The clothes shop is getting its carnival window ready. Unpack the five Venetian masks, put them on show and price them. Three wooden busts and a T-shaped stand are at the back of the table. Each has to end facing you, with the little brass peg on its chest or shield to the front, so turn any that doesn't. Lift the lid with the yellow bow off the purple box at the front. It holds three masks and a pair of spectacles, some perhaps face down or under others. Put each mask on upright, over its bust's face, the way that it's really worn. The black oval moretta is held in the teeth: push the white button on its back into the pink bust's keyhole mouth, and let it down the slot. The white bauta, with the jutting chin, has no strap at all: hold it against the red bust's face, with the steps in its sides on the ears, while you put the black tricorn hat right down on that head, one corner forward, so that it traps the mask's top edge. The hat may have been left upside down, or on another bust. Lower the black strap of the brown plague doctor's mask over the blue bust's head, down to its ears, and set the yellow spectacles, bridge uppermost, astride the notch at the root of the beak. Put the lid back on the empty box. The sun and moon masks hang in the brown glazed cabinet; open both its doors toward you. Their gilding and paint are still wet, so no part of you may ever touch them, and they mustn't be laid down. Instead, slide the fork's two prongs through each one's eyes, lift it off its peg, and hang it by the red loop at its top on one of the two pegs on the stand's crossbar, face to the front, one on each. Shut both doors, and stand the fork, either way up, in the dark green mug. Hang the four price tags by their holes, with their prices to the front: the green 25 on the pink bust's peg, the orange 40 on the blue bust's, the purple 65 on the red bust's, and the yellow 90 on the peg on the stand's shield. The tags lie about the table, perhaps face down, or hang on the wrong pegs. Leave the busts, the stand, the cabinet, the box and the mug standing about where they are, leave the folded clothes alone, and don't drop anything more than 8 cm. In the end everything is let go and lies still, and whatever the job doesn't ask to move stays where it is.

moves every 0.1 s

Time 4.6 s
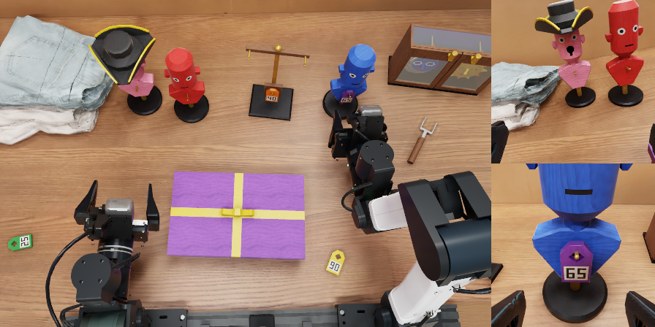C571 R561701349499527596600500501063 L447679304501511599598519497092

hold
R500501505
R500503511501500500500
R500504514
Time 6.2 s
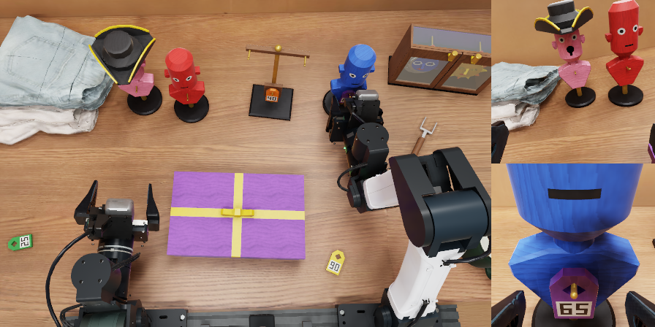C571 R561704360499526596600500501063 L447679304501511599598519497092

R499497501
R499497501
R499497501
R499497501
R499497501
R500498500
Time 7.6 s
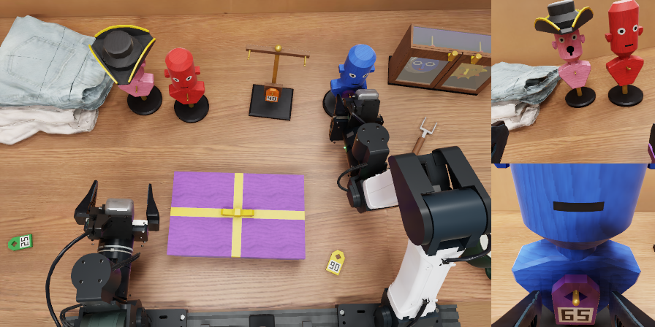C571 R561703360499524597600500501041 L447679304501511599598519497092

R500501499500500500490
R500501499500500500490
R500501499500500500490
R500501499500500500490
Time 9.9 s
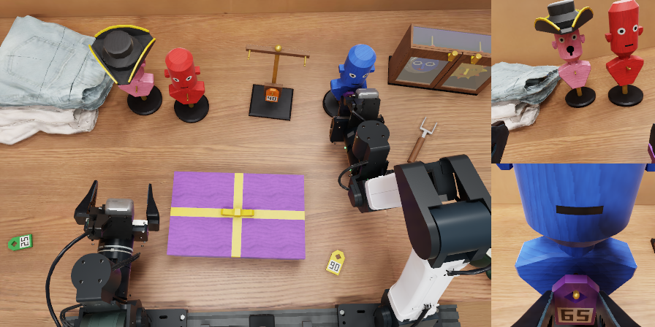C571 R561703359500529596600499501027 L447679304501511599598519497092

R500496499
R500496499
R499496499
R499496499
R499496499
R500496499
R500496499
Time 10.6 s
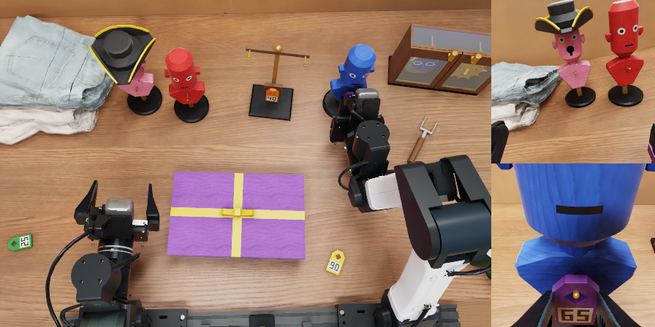C571 R561703359500529596600499501027 L447679304501511599598519497092

R500496499
R500497499
hold
hold
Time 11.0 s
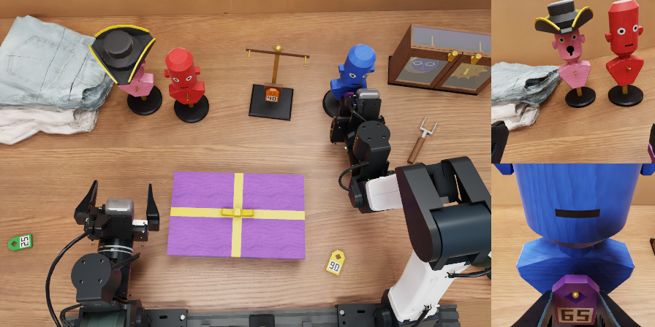C571 R561702358500529596600500500027 L447679304501511599598519497092

hold
hold
R499498499499500500500 L493498499495497497500
R500498498498500500500 L487495498491495494500
R498498496497499500500 L481487497488492491500
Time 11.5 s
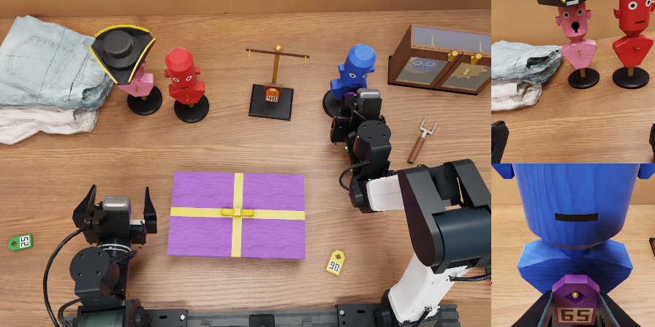C571 R561701358500530595600500500027 L444684303496524597599516501092

R496499494497498500500 L480472498490492490500
R498498490 L481471498490493490500
R499497486500500500500 L481474499489493491500
R492498482 L482475499489493491500
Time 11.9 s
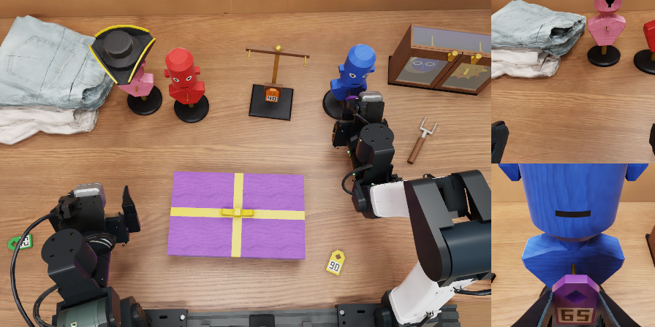C571 R561700354499532595600500501027 L435681301487544589599507512092

R484498480499500500500 L482474500489493491500
R472492488500499500500 L485475501493495493500
R467488496501500500500 L488476502496496495500
R465488501502501501500 L491478502497498496500
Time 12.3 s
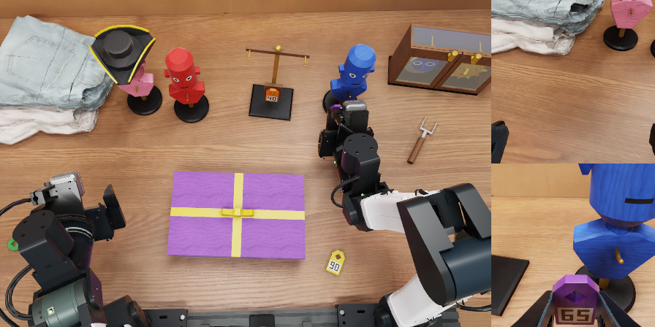C571 R550699349495534594600501505027 L430679300484558580598501520092

R464489503502502501500 L495479503
R462488504502503501500 L498481505
R461491503501503500500 L501483504504502501500
R461491503502503500500 L501483504504502501500
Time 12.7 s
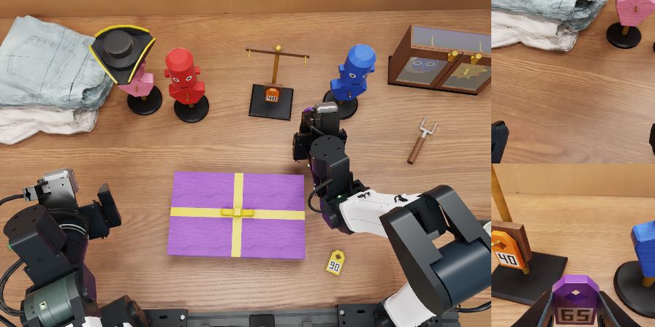C571 R536698347492534594600501508027 L429678300484560578598499521092

R461491503502504500500 L501484504504501501500
R460494502501504500500 L501483504504501501500
R460498503500503500500 L501487503503501501500
R460499504500503500500 L501492502
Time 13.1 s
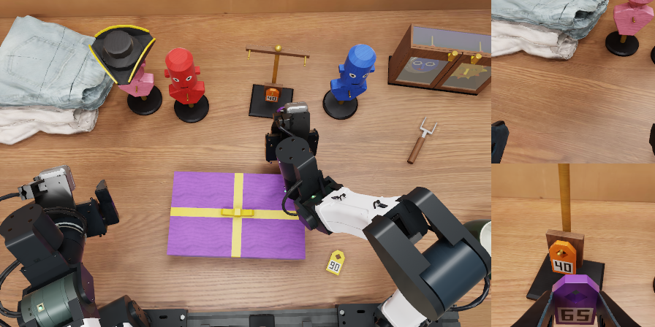C571 R522695346490534594600501510027 L429674301483558580598500521092

R460500504501503500500 L501497501
R472500504501504500500
R472502503501503500500
R468503504500503500500
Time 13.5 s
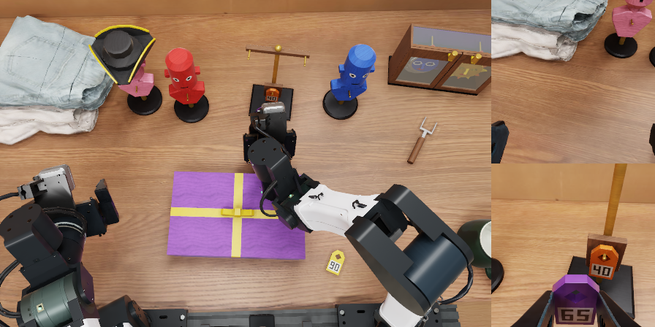C571 R511695346490534594599502510027 L429674301484557580598499520092

R458504502
R469503502
R470504503
R467506503501503499500
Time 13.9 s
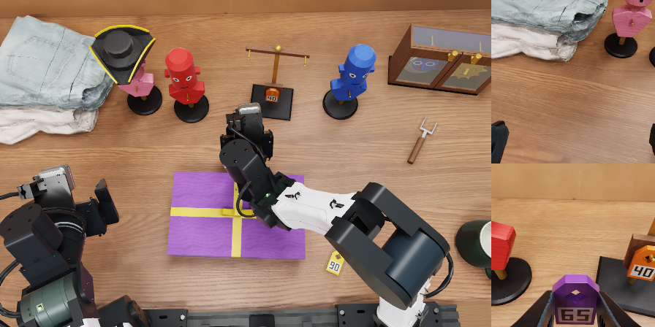C571 R500695346489534593599502511027 L429674301484557580598499520092

R457507502500501499500
R469506501
R469505502
R466507502
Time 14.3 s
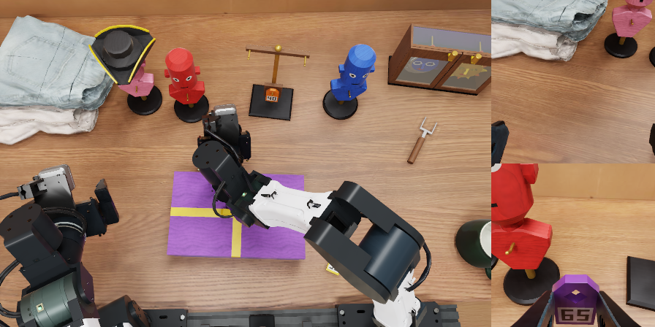C571 R488696345488535593599502512027 L429674301484557580598499520092

R459509501501501500500
R469508500
R475508504
R478509508500502498500
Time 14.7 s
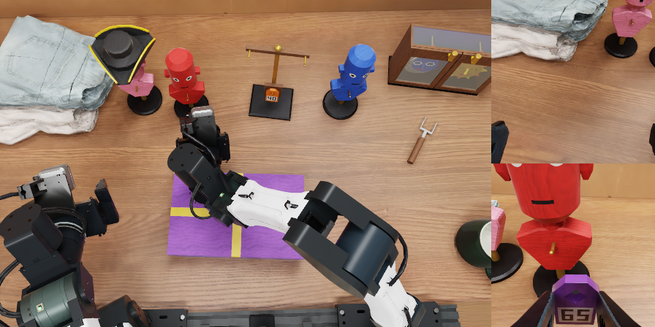C571 R478697345487534593599503513027 L429674301484557580598499520092

R477510509
R482509506
R489509508
R493509510
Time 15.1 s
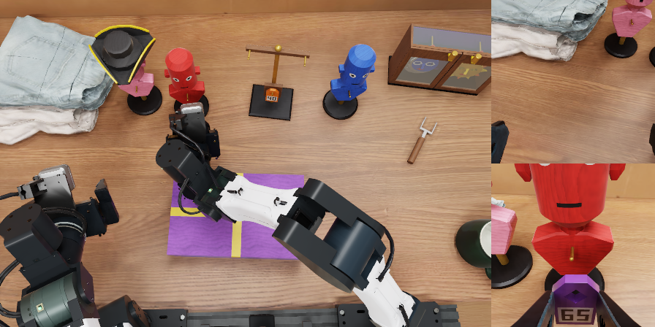C571 R474698347486535593599503513027 L429674301484557580598499520092

R495509512500502497500
R497510513500502497500
R497509513500501497500
R498510514500501497500
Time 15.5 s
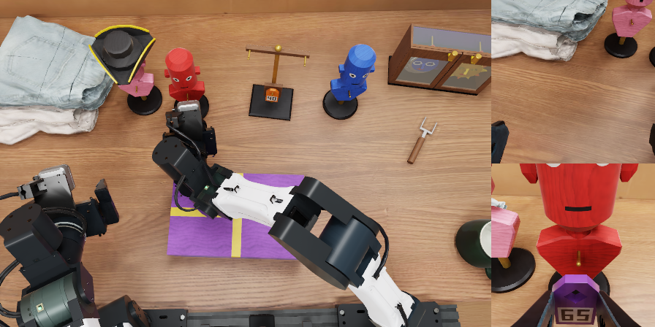C571 R472698349486535593599503513027 L429674301484557580598499520092

R498510515499501497500
R498511511499500496500
R497510508499500497500
R497509506500500497500
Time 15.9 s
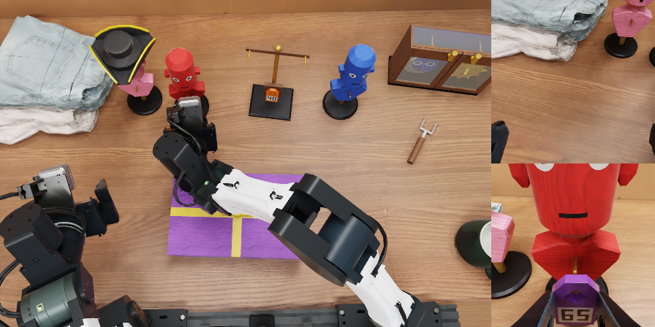C571 R473698351487535593599503512027 L429674301484557580598499520092

R497509506500500497500
R497510506500500497500
R497510506500500497500
R499508505500500497500
R500503503
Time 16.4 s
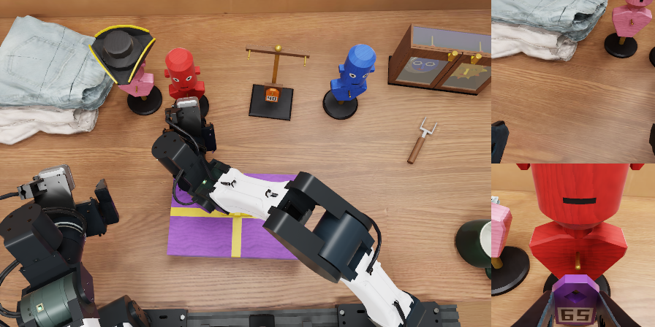C571 R472701352488536593599501513027 L429674301484557580598499520092

R500499502
R499499501
hold
hold
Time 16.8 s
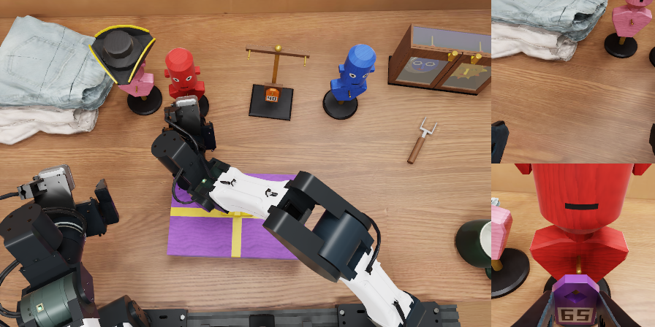C571 R472701352488535593599500513027 L429674301484557580598499520092

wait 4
R501501503
R501501506500501501500
R501502508
R500501507
R500500503
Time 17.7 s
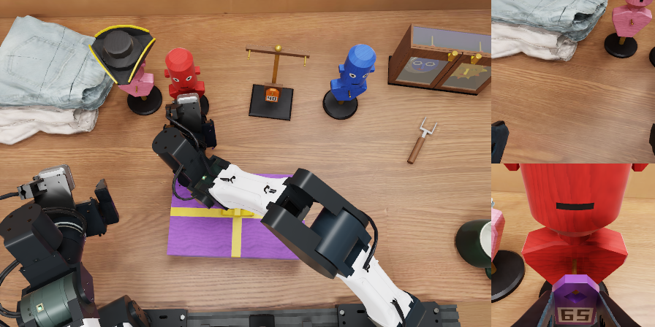C571 R473702354489535593599500511027 L429674301484557580598499520092

hold
hold
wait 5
R499498503500501501500
R499498506501503502500
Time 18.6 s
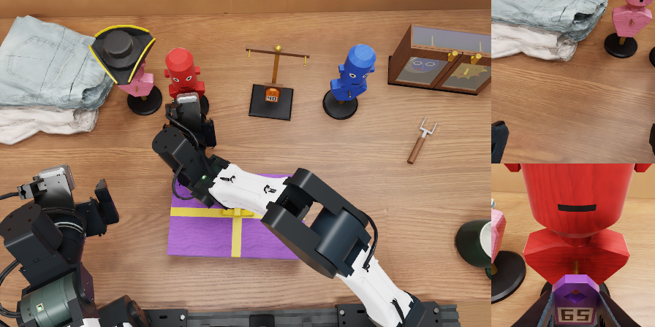C571 R472701355489535593599501512027 L429674301484557580598499520092

R499498509501503502500
R502503509500503501500
R504505510500503500500
R505505511500504500500
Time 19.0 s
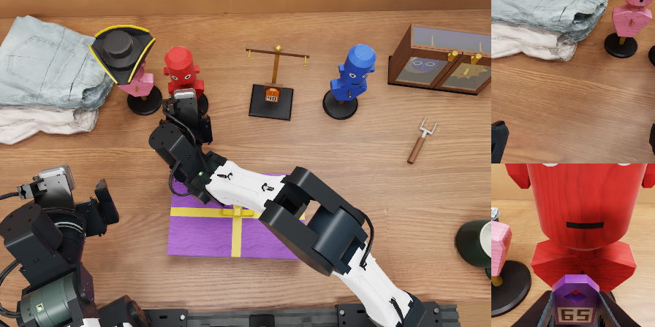C571 R470700357488533594599503511027 L429674301484557580598499520092

R505505510500504500500
R506505507500503500500
R507505504499503499500
R507506504499503499500
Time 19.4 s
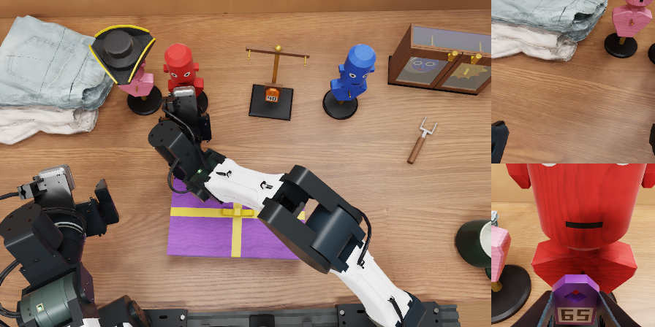C571 R470700358489533594599503511027 L429674301484557580598499520092

R507505504
R507505504
R507505503
R506504502
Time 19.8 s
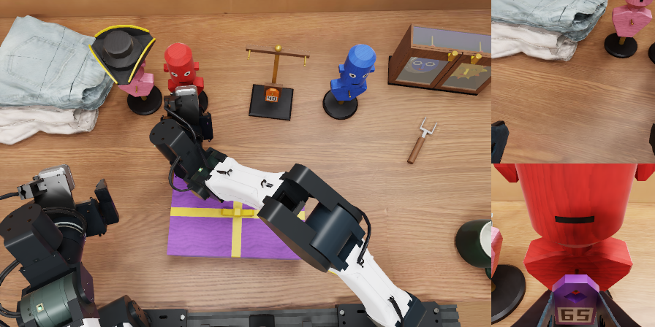C571 R472701359491534594600503509027 L429674301484557580598499520092

R503502501
R498499498
R498499498
R499499497
R499499497
R499499498
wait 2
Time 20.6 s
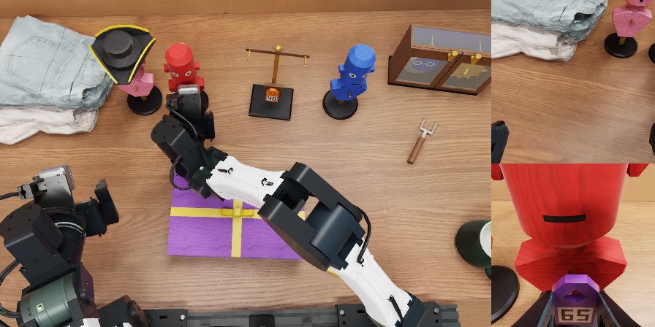C571 R472702360492534594600503508027 L429674301484557580598499520092

hold
hold
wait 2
R496497489500498499500
R492495478499496498500
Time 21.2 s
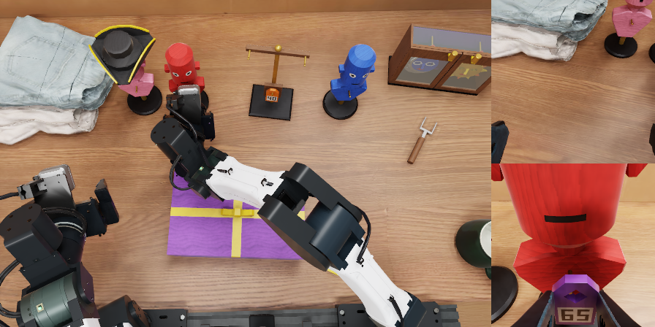C571 R473702360492534594600503507027 L429674301484557580598499520092

R492495472499495498500
R494493469498495498500
R497485469500496501500
R500479468501498503500
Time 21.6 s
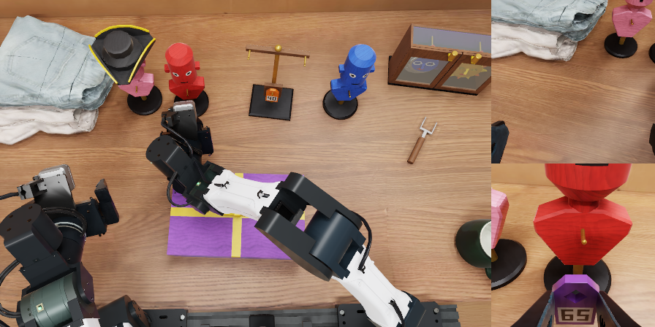C571 R471704350492536593599498510027 L429674301484557580598499520092

R500481476501498504500
R499485494501499504500
R501491508500499503500
R501493513500499503500
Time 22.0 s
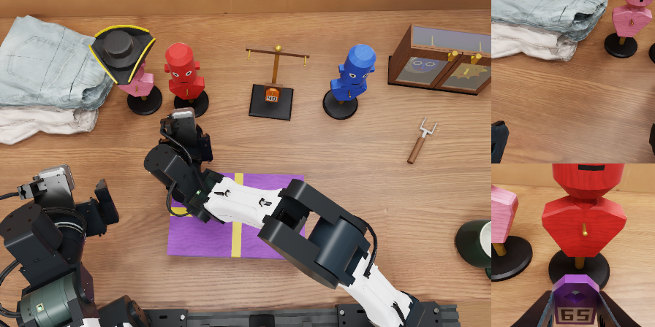C571 R471702347491536593600498510027 L429674301484557580598499520092

R499494515500498503500
R497496513500498503500
R494500511499497501500
R493503509499496500500
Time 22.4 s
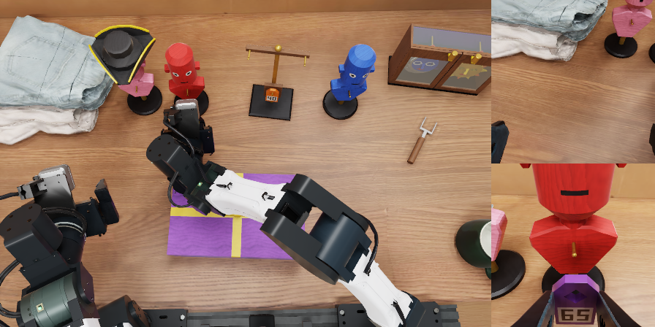C571 R472700351493534594600501507027 L429674301484557580598499520092

R494504510498496500500
R495504510498496499500
R495504510498496499500
R495504507498496499500
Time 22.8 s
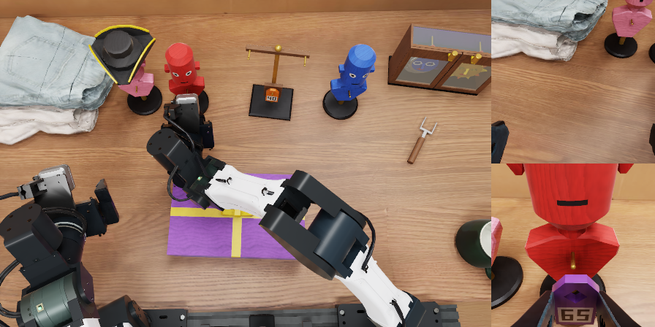C571 R473700354494534594600501507027 L429674301484557580598499520092

R495505504498496499500
R494504502498495499500
R494504501498495499500
R494504501498495499500
R495504501498496499500
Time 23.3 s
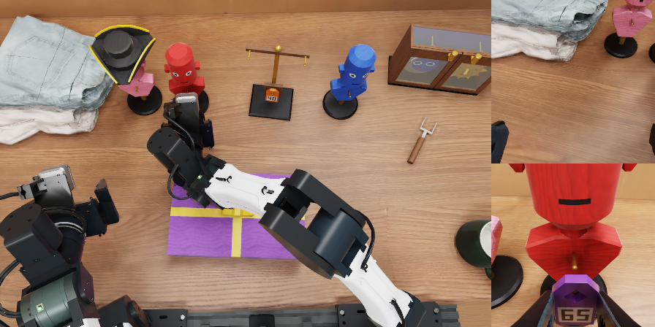C571 R472701355492535593600501508027 L429674301484557580598499520092

R496503501499497499500
R497502501
R498501500
hold
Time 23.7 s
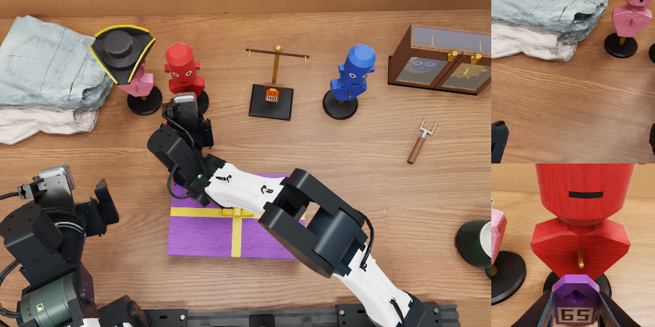C571 R471702355491536593599500510027 L429674301484557580598499520092

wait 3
R501499503
R502499506501501501500
R503499509
R503500508500502501500
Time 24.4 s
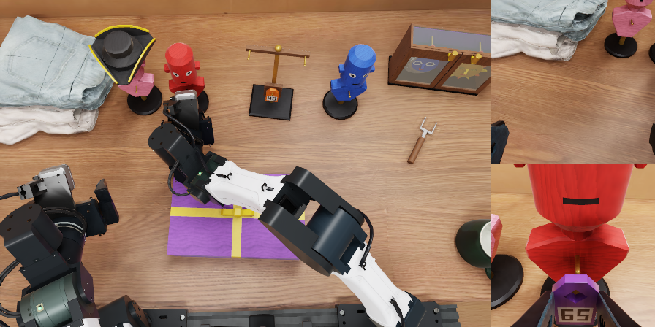C571 R472702357491536593600500509027 L429674301484557580598499520092

R501499505
R499499502
hold
R501502499
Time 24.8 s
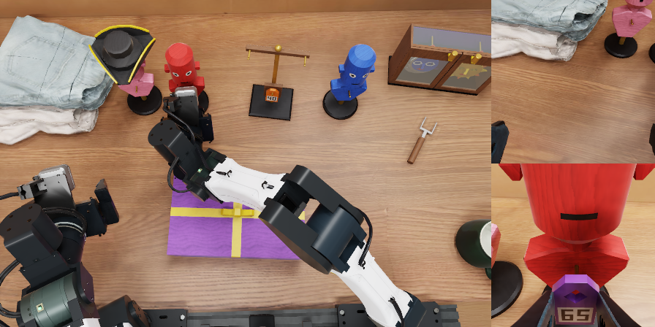C571 R472701358492535593600501509027 L429674301484557580598499520092

R501502499
R501502499
R501502499
hold
hold
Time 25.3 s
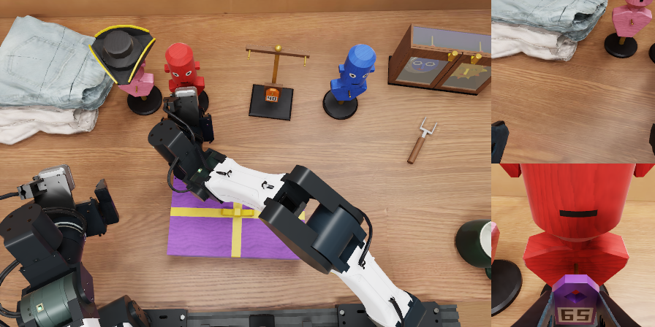C571 R472701358492535593600500509027 L429674301484557580598499520092

R500502502500501501500
R501502504501501502500
R500502507
R500500509
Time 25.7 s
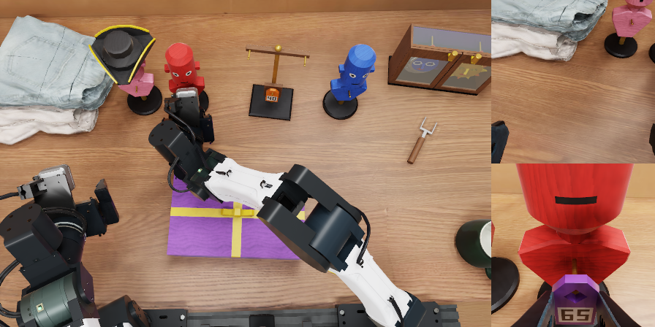C571 R472703358492536593600500508027 L429674301484557580598499520092

R499497511502502503500
R499496512502502503500
R500496511502502502500
R502496508
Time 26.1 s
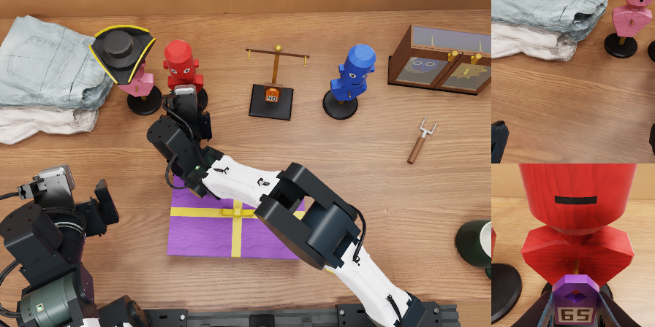C571 R471703360492535593600502508027 L429674301484557580598499520092

R503497506
R503497505
R504497506
R504497505
R503497505
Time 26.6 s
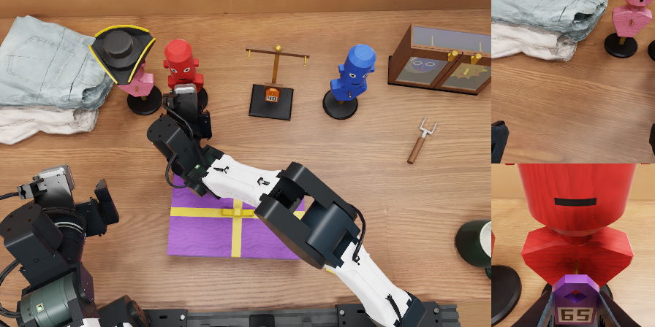C571 R471703361493535594600502507027 L429674301484557580598499520092

R503497504
R502499503
hold
R499502497
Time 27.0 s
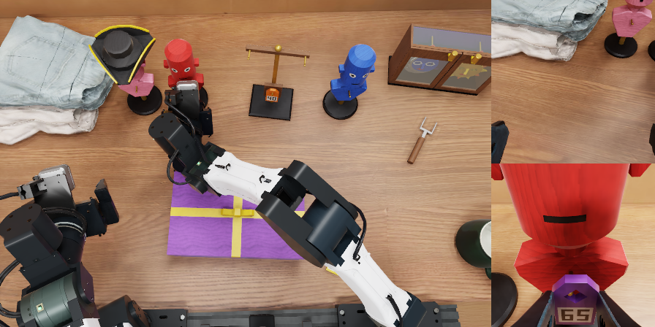C571 R472702362493534594600503506027 L429674301484557580598499520092

R499501498
R499501498
R499501498
R500501498
R499501498
R500501498
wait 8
R500501500
R498501501500500501500
R497501502
R495501503
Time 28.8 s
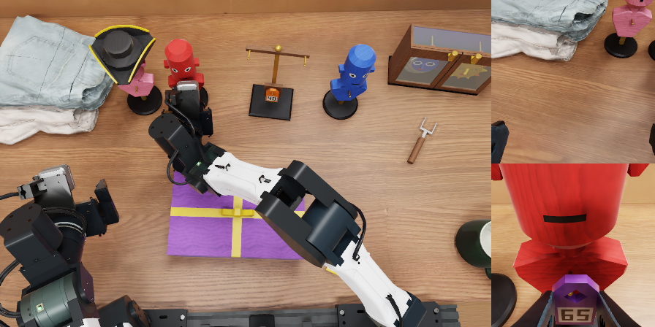C571 R472702362494533594600503506027 L429674301484557580598499520092

R495501503
R495501503
R495501502
R495501502
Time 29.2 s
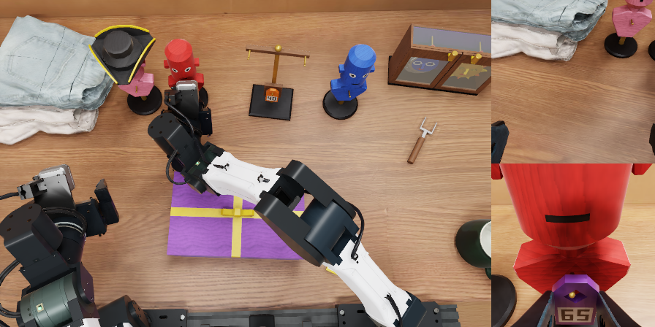C571 R472702363494533594600503505027 L429674301484557580598499520092

R496500501
R497499500
R497498500
R497498500
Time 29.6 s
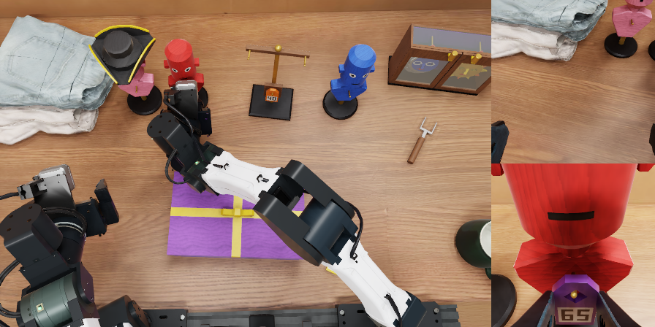C571 R471703363494533594600503505027 L429674301484557580598499520092

R498498500
R498498500
R498498500
R498498500
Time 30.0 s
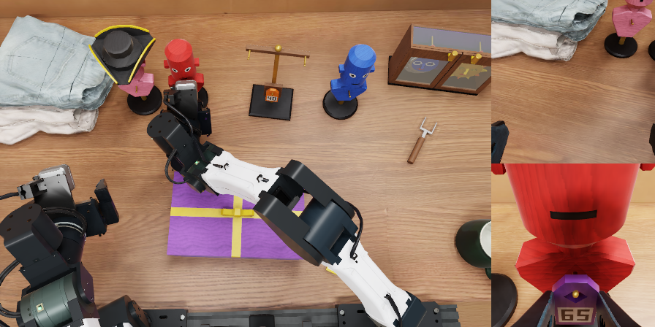C571 R471703363494534594600503506027 L429674301484557580598499520092

R498498500
R499498500
R499498500
R499498500
R499498500
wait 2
R500499502
R501499503
R501500504
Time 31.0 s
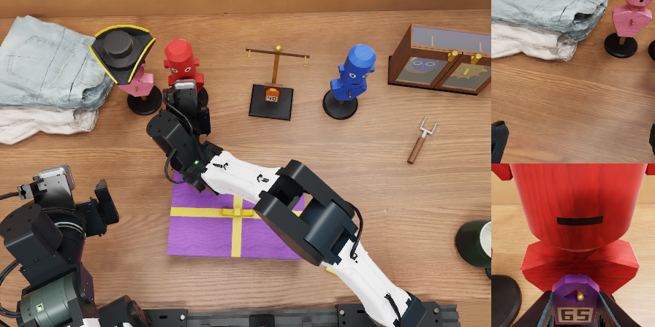C571 R470702363493533594600504506027 L429674301484557580598499520092

R501502504
R501502503
R501502503
R502502502
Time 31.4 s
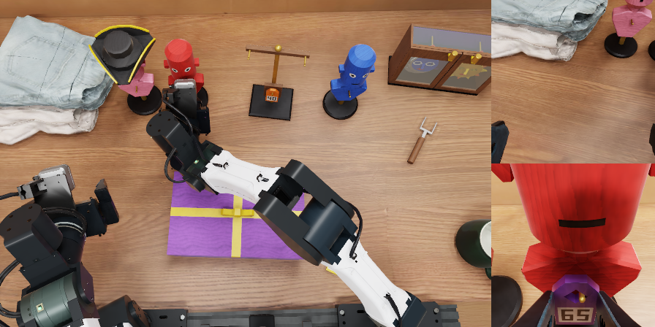C571 R470702363492533594600504506027 L429674301484557580598499520092

R502502502
R502502502
R502502502
R502502502
R501502501
R501502500
hold
